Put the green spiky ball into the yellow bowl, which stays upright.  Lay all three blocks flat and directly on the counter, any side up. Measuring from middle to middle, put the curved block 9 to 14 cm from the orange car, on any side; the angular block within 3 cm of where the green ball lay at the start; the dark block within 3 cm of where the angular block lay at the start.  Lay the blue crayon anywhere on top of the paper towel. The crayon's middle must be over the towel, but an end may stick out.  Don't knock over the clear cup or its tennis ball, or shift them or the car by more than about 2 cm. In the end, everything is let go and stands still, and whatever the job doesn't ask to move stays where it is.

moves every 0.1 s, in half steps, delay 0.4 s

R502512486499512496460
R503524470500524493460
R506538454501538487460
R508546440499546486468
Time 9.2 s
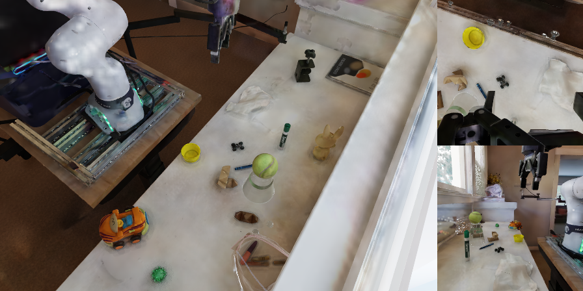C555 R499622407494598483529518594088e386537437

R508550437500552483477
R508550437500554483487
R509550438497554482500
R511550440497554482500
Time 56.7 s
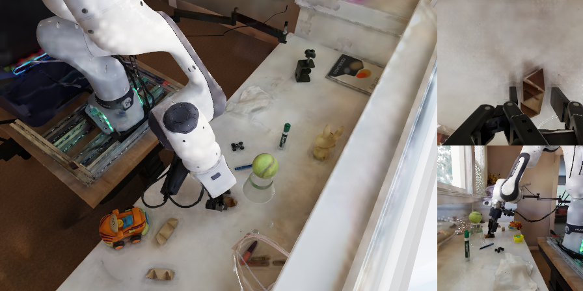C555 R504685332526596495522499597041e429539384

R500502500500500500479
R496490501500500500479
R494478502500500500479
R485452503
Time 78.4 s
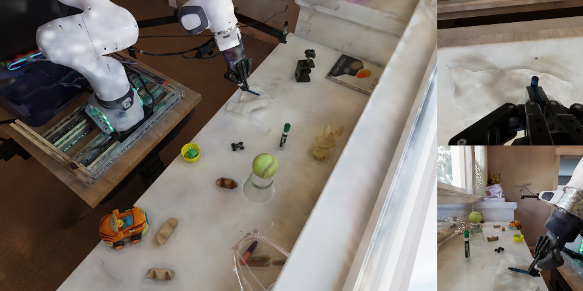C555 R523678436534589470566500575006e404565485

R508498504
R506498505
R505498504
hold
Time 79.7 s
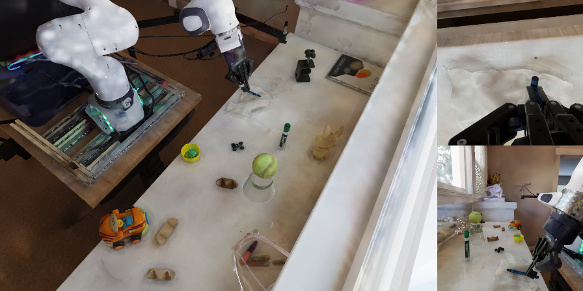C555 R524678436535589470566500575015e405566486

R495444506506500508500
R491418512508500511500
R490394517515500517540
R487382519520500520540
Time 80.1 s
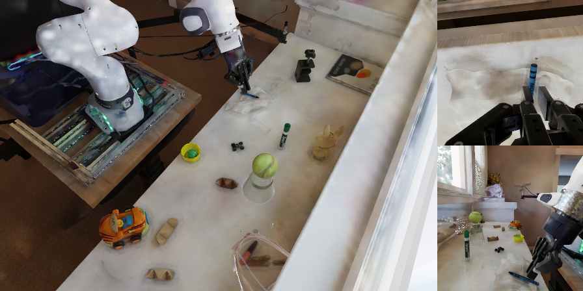C555 R524677436533590470567500574015e404565485

R500500500500500500540
R500500500500500500540
R494518499497500500540
R492514499499500498540
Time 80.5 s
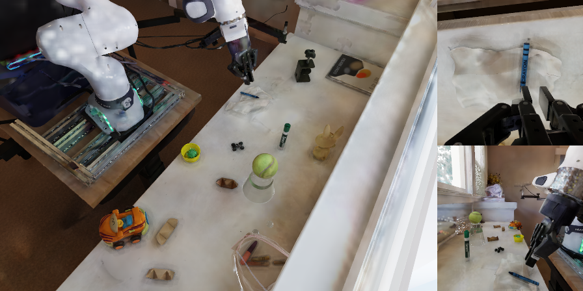C555 R526667436530592474566499575026e402564484

R496506498499500498535
R496506498500500497526e497500500
R494506499500500497517e497500500
R494506499499500498508
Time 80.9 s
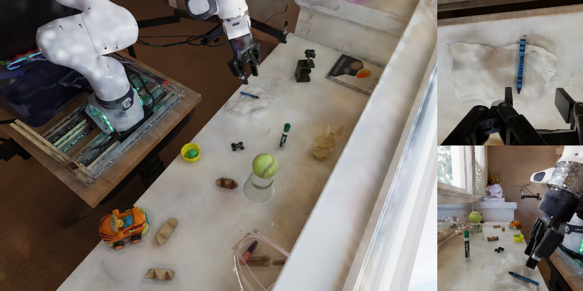C555 R527667436530592474566500575062e403564484

R495504496
R495504496
R494502495
R495500496
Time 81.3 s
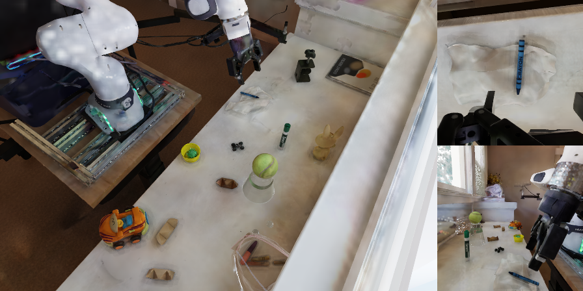C555 R527667437530592474566499575088e403564484

R494500499
R496500501
R497500502
R497498502
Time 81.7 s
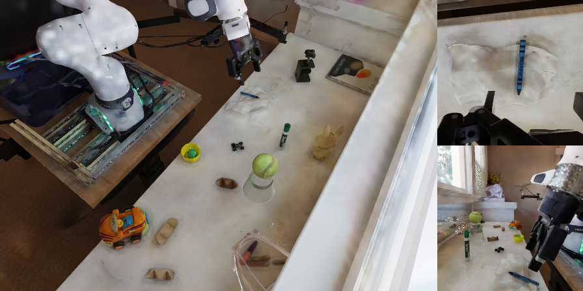C555 R527667436530592474566500575088e403564484

R498498504
R501496502505500504500
R504494499509500508500
R508486494515500517500
R512478493522500523500
R521462492526500528500
R528452491530500530500
R531446495534500532500
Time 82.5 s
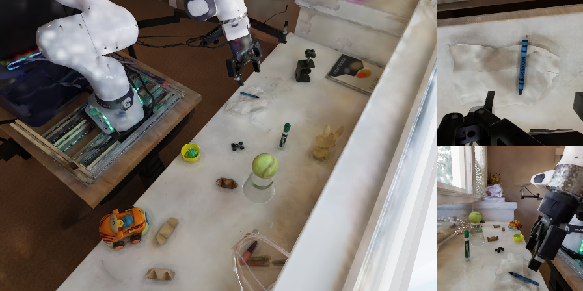C555 R526667436529592474566500575088e404563484

R529444496537500533500
R528444497537500530500
R528444497536500528500
R523452498529500523500
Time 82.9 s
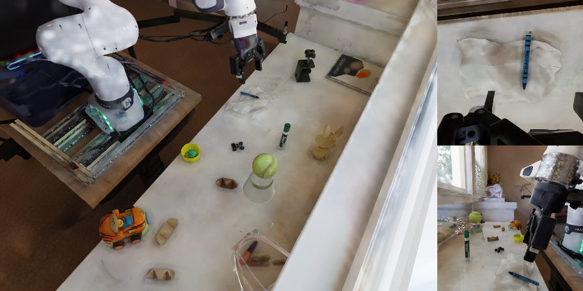C555 R527662433518596481567502574088e409561482

R520458497527500520500
R516468498521500515500
R510476497516500511500
R506482495513500508500
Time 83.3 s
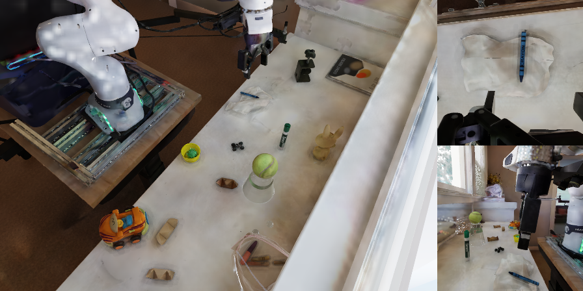C555 R530655433506600492567502574088e417555477

R505484494510500507500
R504486492510500507500
R506484491510500507500
R506486495511502504500
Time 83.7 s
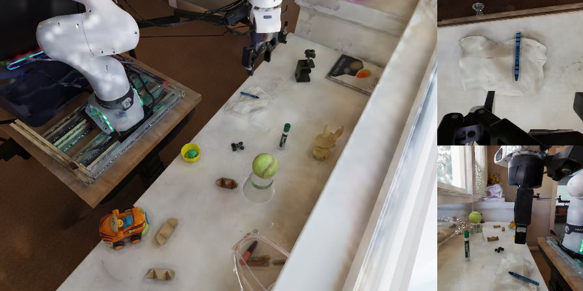C555 R531653433503600496567501575088e420552474

R506490498511502504500
R502494503510502503500
R500500507506500501500
R499502508
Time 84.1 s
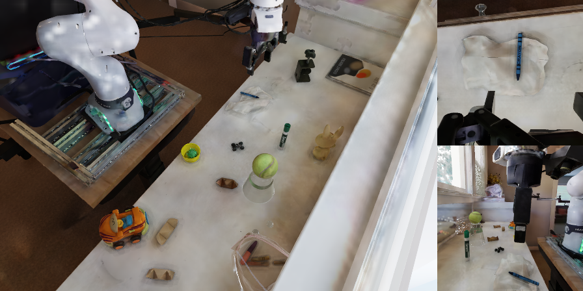C555 R532652432501600497566501575088e422551472

R496504505
R497504502
hold
hold
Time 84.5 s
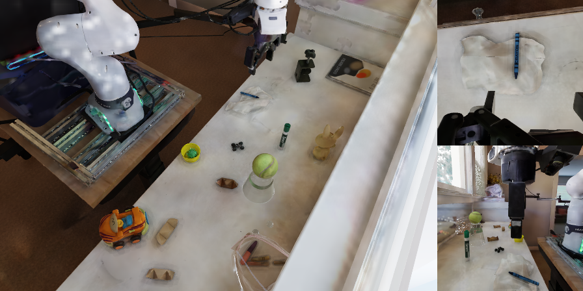C555 R532651432500600502567498575088e424548468

R498504497
R498504494
R498504491
R500504493
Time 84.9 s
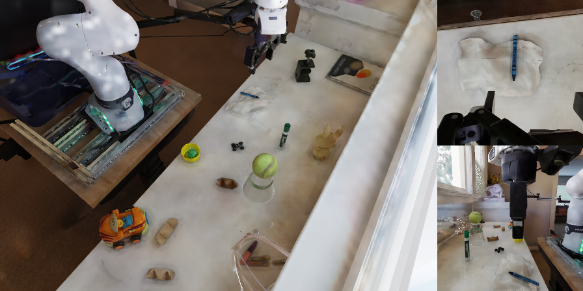C555 R532651433500600502566498575088e423548468

R498504494
hold
hold
hold
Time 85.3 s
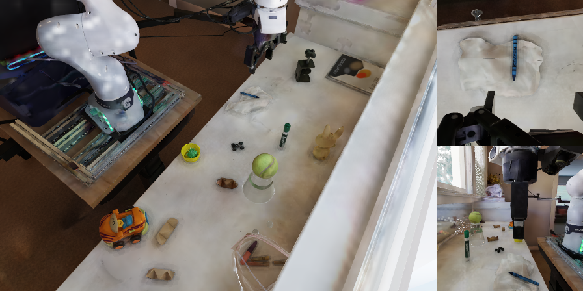C555 R532651433500600501566499575088e423548469

R504500502
R502500503
R502500503
R502500503
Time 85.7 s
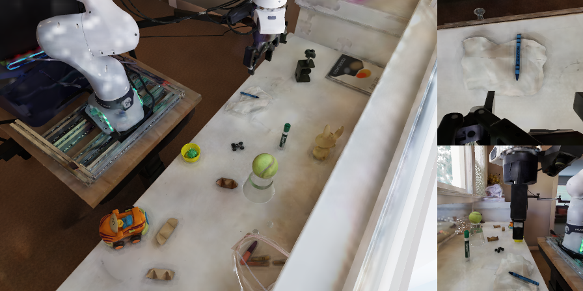C555 R531651432500600500566500575088e423549470

R502500503
R501500504
R501500504
hold
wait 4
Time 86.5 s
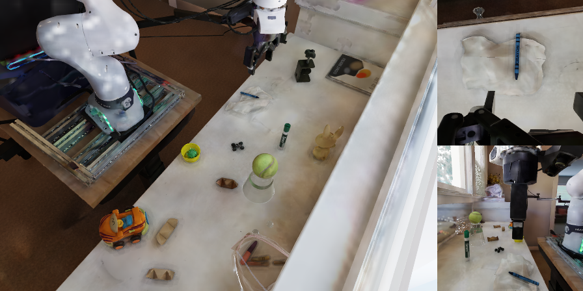C555 R532651432501600500567500575088e423549470

hold
hold
hold
hold
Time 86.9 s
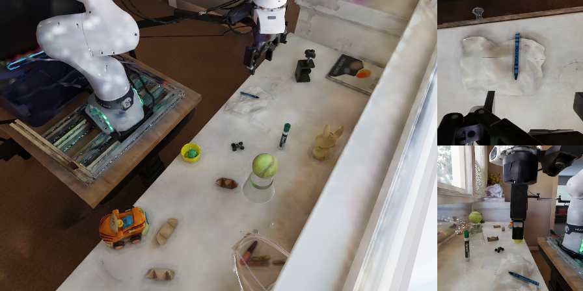C555 R532651432501600500567500575088e423549470

done
